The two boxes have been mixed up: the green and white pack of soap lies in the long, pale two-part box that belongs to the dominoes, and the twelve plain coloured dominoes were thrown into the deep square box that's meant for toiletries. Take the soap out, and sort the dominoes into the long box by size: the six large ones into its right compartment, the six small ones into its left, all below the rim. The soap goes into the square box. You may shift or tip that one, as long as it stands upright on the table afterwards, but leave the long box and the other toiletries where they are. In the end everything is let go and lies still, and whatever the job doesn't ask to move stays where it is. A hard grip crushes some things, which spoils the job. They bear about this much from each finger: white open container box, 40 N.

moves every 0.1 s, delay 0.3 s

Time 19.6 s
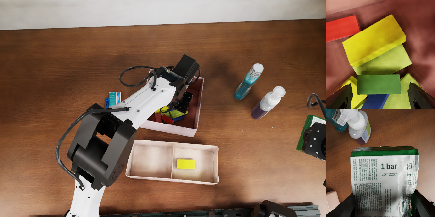C568 R586631286517588543593500462049 L507690332510597521592499460056

L500502498499500500486
L500502498499500500488
L499484489500497500488
L498466480501494500488
L492447470503487499490
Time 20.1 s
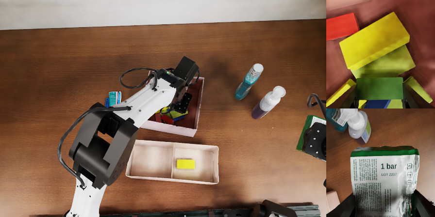C568 R586631286517588543593500462049 L507692332510597521592499460042

L491430467508481498490
L491423463512478497490
L486427459513475497490
L489451471509481497490
L494472487507488498490
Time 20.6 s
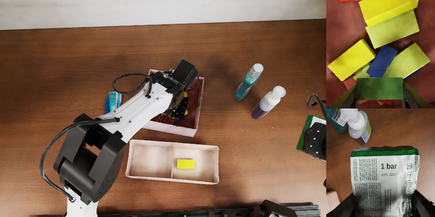C568 R586631286517588543593500462049 L502681323504598521596502474042

L498487496504494499490
L500491495502498499490
L502489496
L503489496
L503489496
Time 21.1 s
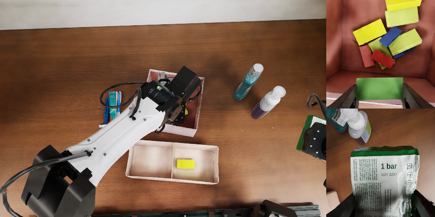C568 R586631286517588543593500462049 L498668315500596529600502493042

L502490497
L500494499
L500498500
hold
hold
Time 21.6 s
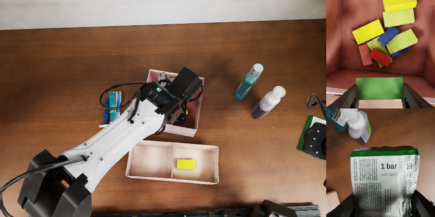C568 R586631286517588543593500462049 L499666314502595531600501493042

L494500487
L488500474
L485500465
L486500465
L486506467
L487512468
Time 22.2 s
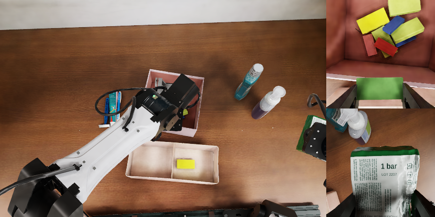C568 R586631286517588543593500462049 L497666310500595530600502492042

L488520472
L489526475
L491533481
L492537486
L495539492
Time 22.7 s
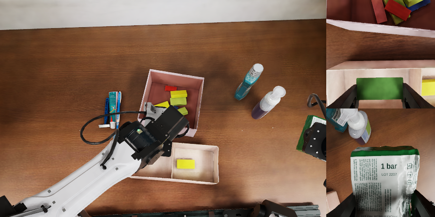C568 R586631286517588543593500462049 L489670293502595531600501491042

L496541496
L498542499
L497546499498499503490
L496534498497499504490
L496520498497500503490
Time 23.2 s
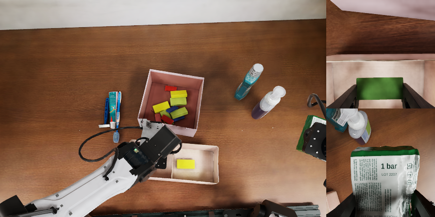C568 R586631286517588543593500462049 L487684288504594533600499492042

L499509500
L500507500
L499508500
L499508500
L499507500499500501514
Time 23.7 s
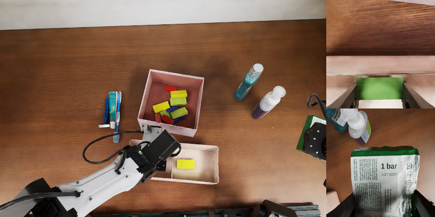C568 R586631286517588543593500462049 L486693288502595532600500492042

L499505500499500501511
L504480496500500501507
L509456493
L520435504503499497500
L532424521507498492500
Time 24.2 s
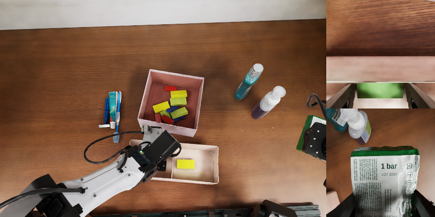C568 R586631286517588543593500462049 L486695288501595531600501492052

L536432537509497493500
L536443544509496495500
L536452549509495497509
L533457551508493498509
L531457552509492498513
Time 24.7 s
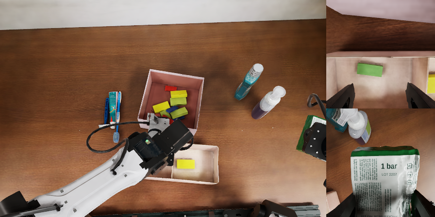C568 R586631286517588543593500462049 L491676288499596529600504492052

L529455554510491498509
L528455554510491498507
L528455554510491498500
L517468538508493499500
L507481522506495499500
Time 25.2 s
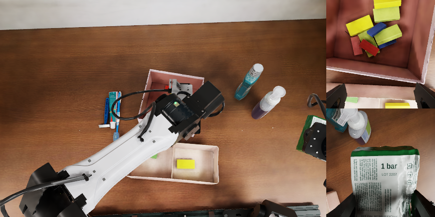C568 R586631286517588543593500462049 L506660307499593538600503497069

L498490509503496499500
L498491507502497499500
L498492506502497499500
L499492506502498499500
L499494505
